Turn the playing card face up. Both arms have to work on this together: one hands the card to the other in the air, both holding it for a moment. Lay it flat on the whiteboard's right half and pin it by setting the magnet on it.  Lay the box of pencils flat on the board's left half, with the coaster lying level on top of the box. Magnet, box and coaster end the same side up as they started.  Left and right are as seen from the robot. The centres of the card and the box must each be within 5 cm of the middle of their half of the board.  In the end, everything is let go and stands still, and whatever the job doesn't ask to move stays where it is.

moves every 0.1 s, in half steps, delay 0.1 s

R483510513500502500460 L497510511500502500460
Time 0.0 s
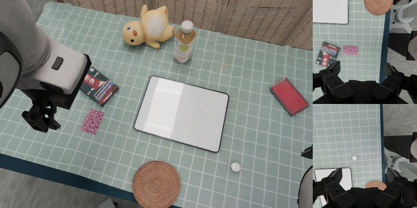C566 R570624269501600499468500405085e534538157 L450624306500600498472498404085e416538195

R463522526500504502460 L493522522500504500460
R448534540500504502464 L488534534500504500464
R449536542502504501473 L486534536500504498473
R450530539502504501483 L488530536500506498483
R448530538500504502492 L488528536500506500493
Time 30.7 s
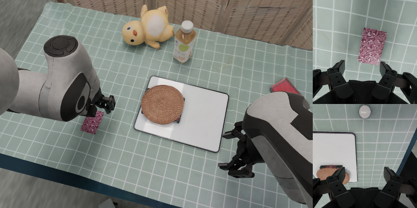C566 R545664291454588511475499403074e538531201 L449688332500600499401500516068e434538260

R501492489503498505500 L493502496502512500500
R505490486501498506500 L488502495502512500500
R505492488501498506500 L486502495500510500500
R502490491 L491500496500510502500
R506492490503498503500 L493502496500512502500
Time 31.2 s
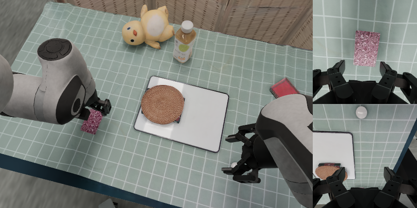C566 R546662289451586511476499403074e537531200 L447689330500600499403500525068e433538260

R502492491503498503500 L491502496502510500500
R499494494 L494500500
hold
L504498501
hold
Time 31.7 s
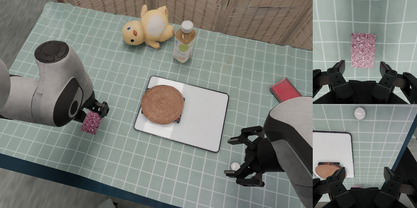C566 R546661287450586512477500403074e536531198 L446689330500600500405500531068e433537260

hold
hold
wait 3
L498518499
L496538499500498500500
L496534499
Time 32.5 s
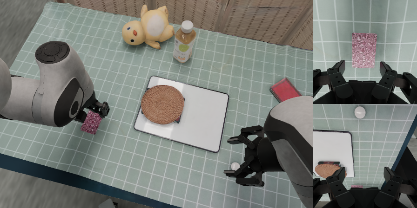C566 R546661287449585512477500403074e536531198 L446691330500600500405500530068e433538261

L499524502
L499514504
L500518500
L500520500
L498508500500500500494
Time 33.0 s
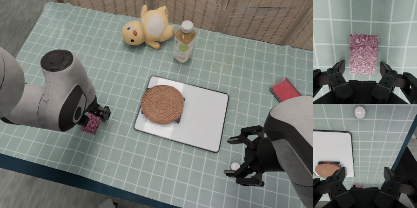C566 R546661287449585512477500403074e536531198 L446697329500600500405500530068e434541267

L498502500500500500494
L498500500500500500460
L498500500500500500460
L498500500500500500460
L501504498500500500460
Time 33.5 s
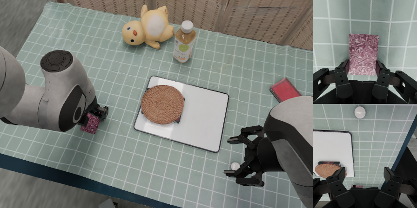C566 R546661287449585512477500403074e536531198 L446697330500600500404500529050e434541267

L500494500500500500460
L500486500500500500460
L500474500
L500464498
L498476499
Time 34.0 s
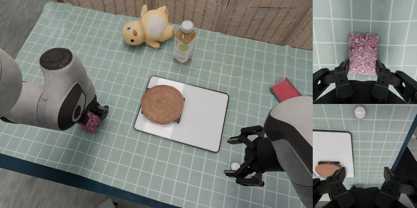C566 R546661287449585512477500403074e536531198 L446694330500600500405500530050e434540265

L498490499
hold
hold
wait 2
R498500500501500504500 L507490496493496498490
R494498501501500506500 L516482490488490495490
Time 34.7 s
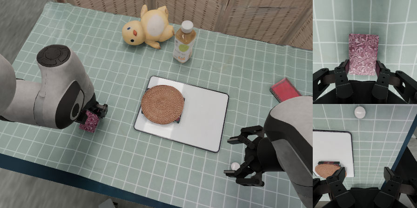C566 R546661287449585512477500403074e536531198 L446692329500600499404500529050e433538262

R491498504502500510500 L529468485481484488490
R487496505503500512500 L534464481476482485490
R483494504503500514500 L536466479473480484490
R484494504503500514500 L536468481473480484490
R481494505504500516500 L537472476473478484490
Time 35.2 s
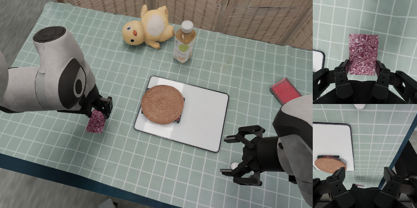C566 R543660288441580514477500403074e538531200 L453685325512598481402514512050e432537259

R483494506502500516500 L540472478473478484490
R481494505504500517500 L540474480473478484490
R481494507504500517500 L540478480473480484490
R479494505505500519500 L538482480473480484490
R481494505504500517500 L538484480473478484490
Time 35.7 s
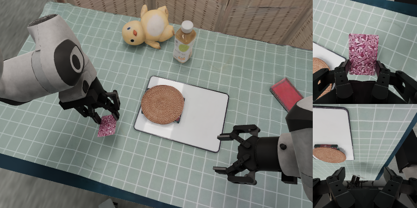C566 R538658289430569517477500403074e543531202 L463678319530588463405527487050e431537260

R481492507504500517500 L539482482475478483490
R479492505504500517500 L539482482475478483490
R477492506505500519500 L540482480473478482490
R481494507505500519500 L540484480473478482490
R481494505505500519500 L539484482475478483490
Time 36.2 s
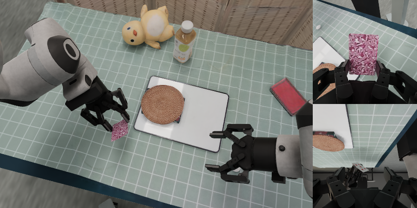C566 R532656290419556519477500403074e548532206 L473674313551571452415534460050e430539264

R481492507505500519500 L539482484475478483490
R481492505504500517500 L541480482473478484490
R481492507504500517500 L539484482473478484490
R479492507505500519500 L539484482475478483490
R479494505505500519500 L539482482475478483490
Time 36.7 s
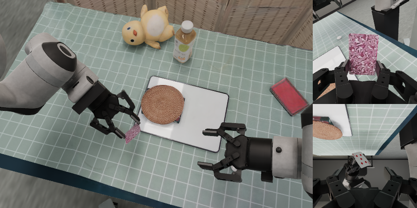C566 R527654292411541521477500403074e555533211 L482670308569551449430532436050e429542268

R481494505504500517500 L538482480475478483490
R481492507504500517500 L539482482475478483490
R481492507505500519500 L539482482475478483490
R481494507505502519500 L539482482473478484490
R481494505505502519500 L537482483473478484490
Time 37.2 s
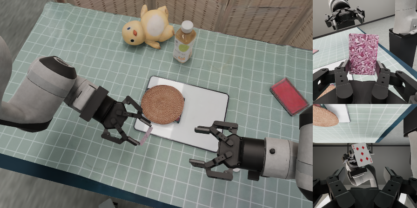C566 R521652293406524522477500403074e562536216 L492665303585529455449522417050e428543271

R481490505504500517500 L537484483476478485490
R489494505502498510500 L522490490487486491490
R491496504502500510500 L520490491488488493490
R486496503502500510500 L521488495485486491490
R484496502503500512500 L524488488485486489490
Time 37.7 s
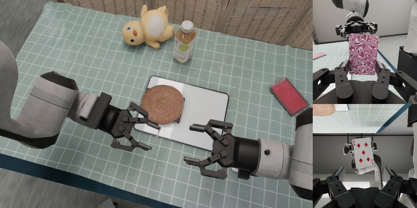C566 R518650294403511523477500403074e567539220 L499662300593513465463511408050e428545273

R492500502501500506500 L515496492492492494490
R495496503501500506500 L510492500494492493490
R495496503501500506500 L512492499492492494490
R492498502502500508500 L515494492492492494490
R492498502502500508500 L515494494493492496490
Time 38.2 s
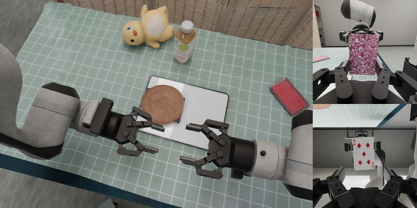C566 R516649294403505523477500403074e571541222 L503660298596505471471504404050e428545274

R492496502501500506500 L514492497492490494490
R493496504501500506500 L511494495492492494490
R495498503 L506498499497496497490
L503498503
L501498504
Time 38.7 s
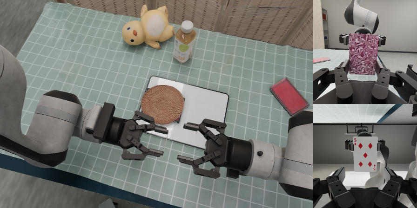C566 R514649295403500523477500403074e573543224 L505659296597500476476499403050e428546275

hold
hold
R486502501
R474506504
R468508506
R476506504
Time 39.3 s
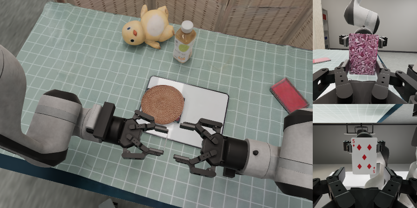C566 R511649295403500523477500403074e572543225 L505659297597500476476500403050e428546275

R484502504
R486502503
R484502504
R484502504
R486502503
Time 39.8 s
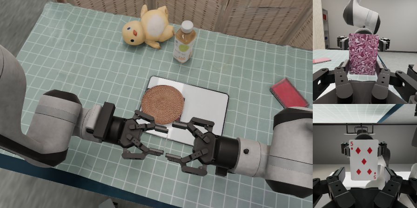C566 R507650296403500523477500403074e571543226 L505659297597500476476500403050e428546275

R490502502
R496502501500500500460
R500502500500500500460
R500500500500500500460
R500500500500500500460
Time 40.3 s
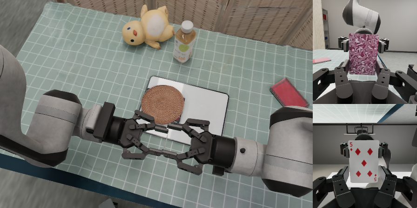C566 R505650297403500523477500403056e571544227 L505659297597500476476500403050e428546275

R500500498500500500460
R500500498500500500460
R500500498500500500460
R500500498500500500460 L500500500500500500535
L500500500500500500535
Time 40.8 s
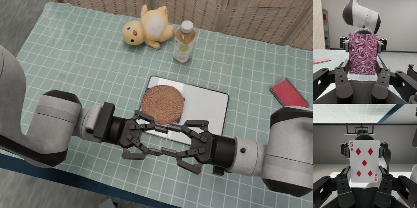C566 R505650297403500523477500403050e571544227 L505659297597500476476500403050e428546275

L500500500500500500535
L500500500500500500527
R510504508499500494490 L475500506500500500518
R519510510497500488490 L450500513500500500509
R529520518494500475490 L434498516
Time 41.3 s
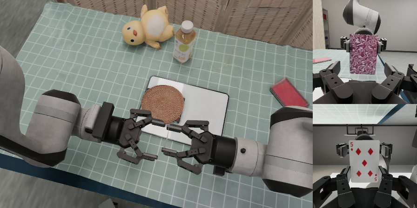C566 R506651297403503524476500403050e570543226 L503659297597500477477500403085e427546275

R532526523490500467490 L437496513
R526530529488500462490 L465498507
R520530530489500464490 L480500503
R522534530491500463490 L490500500
R524532529491500463490 L486502501
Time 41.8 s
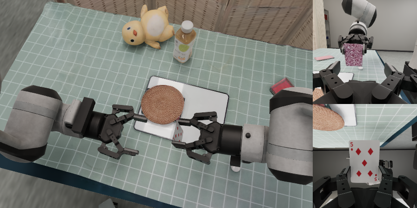C566 R513658304409534523476500403050e562539222 L492659300597500477477500403085e423546275

R524530531489502464490 L483500504
R522530530489502464490 L482500502
R522532530489500464490 L484500502
R524532531489500464490 L486500501
R524532531489500464490 L484500504
